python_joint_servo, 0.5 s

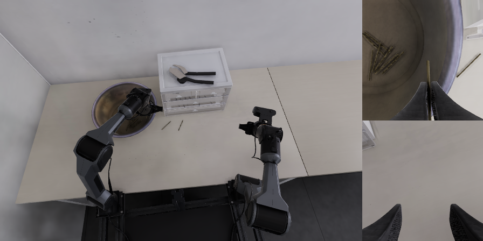R joints -12 55 -41 0 49 0, 221 -376 196, 48 -18 -86, -33 -94 2, 50. L joints -34 108 -88 10 64 -30, 375 111 148, 24 4 -97, -8 -100 -6, 3. Camera -115 -32 988, 46 -2 -89, -9 -100 -2
right.servo_j([-0.204, 0.957, -0.710, -0.001, 0.864, -0.003])
right.gripper.move(0.050)
left.servo_j([-0.602, 1.894, -1.541, 0.167, 1.111, -0.523])
left.gripper.move(0.003)

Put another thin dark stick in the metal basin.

left.servo_j([-0.408, 1.901, -1.456, 0.052, 1.042, -0.248])
left.gripper.move(0.000)
